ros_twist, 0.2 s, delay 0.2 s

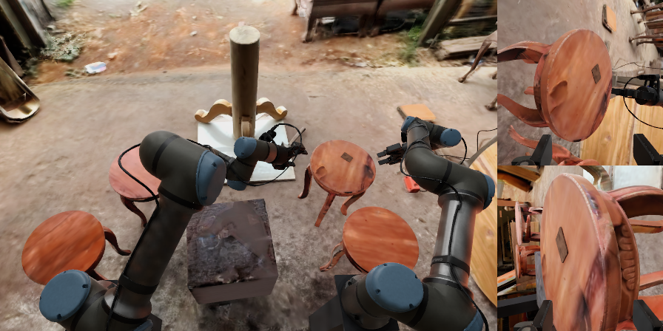R 650 -685 470, -8 90 -43, 5 -43 -90, 72. L 552 -268 624, 27 -77 -58, 20 -55 81, 73. Camera -161 -12 1646, 55 -4 -83, -3 -100 3

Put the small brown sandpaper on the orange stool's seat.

right_twist: {linear: {x: 0.000, y: 0.000, z: 0.000}, angular: {x: 0.00, y: 0.00, z: 0.00}}
right_gripper: {position: 0.072}
left_twist: {linear: {x: -0.016, y: 0.017, z: 0.015}, angular: {x: 0.04, y: 0.04, z: 0.01}}
left_gripper: {position: 0.072}
